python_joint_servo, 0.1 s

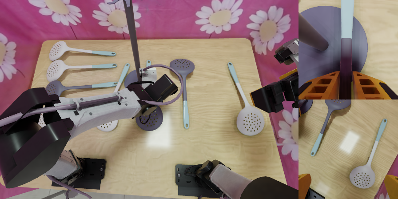R joints -40 83 93 -91 -26 -67, 244 -336 257, 39 25 -89, 51 -86 -2, 94. L joints -50 106 60 -21 -29 -49, 316 -16 32, 59 5 -80, 9 -100 0, 14. Camera 64 -47 614, 34 5 -94, 6 -100 -3
right.servo_j([-0.690, 1.448, 1.629, -1.588, -0.445, -1.172])
right.gripper.move(0.094)
left.servo_j([-0.874, 1.845, 1.044, -0.369, -0.504, -0.852])
left.gripper.move(0.014)

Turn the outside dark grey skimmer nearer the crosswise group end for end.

left.servo_j([-0.874, 1.841, 1.052, -0.385, -0.503, -0.848])
left.gripper.move(0.008)
